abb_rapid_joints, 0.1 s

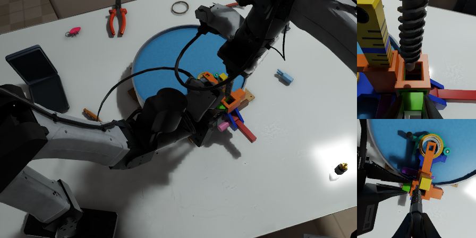R joints 40 109 113 -79 -8 -18, 295 -20 226, 10 26 -96, 86 -51 -4, 9. L joints -49 89 27 36 -3 -3, 270 5 104, 63 -64 -43, -70 -71 3, 18. Camera -88 -1 737, 46 12 -88, 13 -99 -7
T_ROB_R: MoveAbsJ [40.4,108.8,112.8,-79.4,-7.5,-17.8], vmax, fine, tool0;
T_ROB_R: g_MoveTo 9.4;
T_ROB_L: MoveAbsJ [-48.8,88.6,26.8,36.0,-2.7,-3.4], vmax, fine, tool0;
T_ROB_L: g_MoveTo 18.0;

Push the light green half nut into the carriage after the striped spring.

T_ROB_R: MoveAbsJ [40.5,108.8,111.8,-79.1,-6.6,-17.5], vmax, fine, tool0;
T_ROB_R: g_MoveTo 0.0;
T_ROB_L: MoveAbsJ [-48.4,89.3,26.6,36.9,-2.0,-3.3], vmax, fine, tool0;
T_ROB_L: g_MoveTo 4.3;
